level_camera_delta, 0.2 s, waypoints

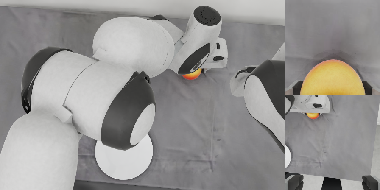R 282 632 274, 0 100 0, 100 0 3, 78. L 160 914 489, 0 100 0, 100 0 2, 68. Camera 951, 0 92 40, 100 0 0

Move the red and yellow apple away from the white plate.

L498478499500500500495
